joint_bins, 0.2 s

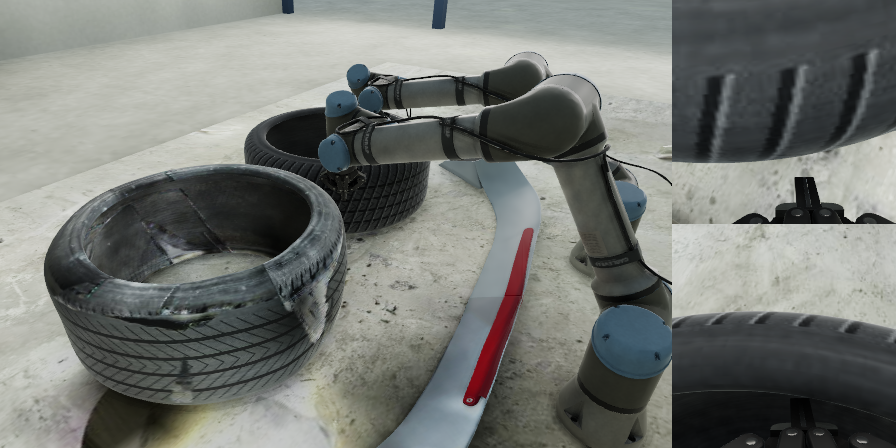R joints -90 -135 -55 -77 47 92, 793 -591 197, 1 -70 -72, -100 4 -5, 0. L joints -101 -122 -76 -63 75 59, 689 -65 168, 10 -32 -94, -94 -33 1, 0. Camera 201 1022 788, 37 -78 -51, -90 -43 0

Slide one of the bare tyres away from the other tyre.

128 128 128 128 128 128 0 127 129 124 135 131 117 0
